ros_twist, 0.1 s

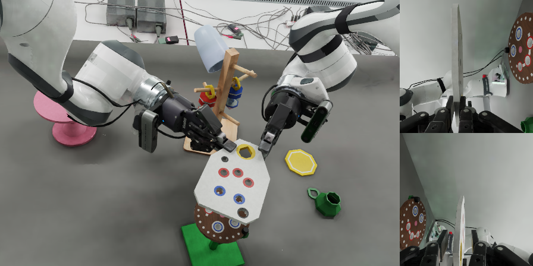R 259 -55 275, -82 57 -2, -2 1 100, 33. L 275 11 269, -70 -71 0, 1 -1 -100, 9. Camera -116 197 787, 63 -19 -75, -13 -98 14

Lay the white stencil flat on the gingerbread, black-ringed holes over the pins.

right_twist: {linear: {x: 0.045, y: -0.036, z: 0.004}, angular: {x: 0.00, y: 0.00, z: 0.00}}
right_gripper: {position: 0.034}
left_twist: {linear: {x: 0.000, y: 0.000, z: 0.000}, angular: {x: 0.00, y: 0.00, z: 0.00}}
left_gripper: {position: 0.000}
